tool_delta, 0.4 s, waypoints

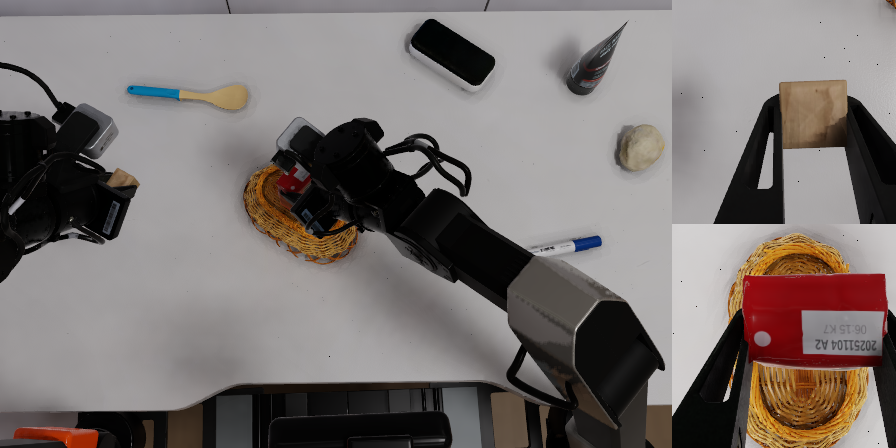R -45 774 296, -58 69 44, 61 0 79, 45. L -252 738 276, 28 82 50, 87 0 -49, 24. Camera 909, 0 96 30, 100 0 0

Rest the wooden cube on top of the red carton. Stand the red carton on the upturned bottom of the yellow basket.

R491496508498499502455 L499499500500500500476
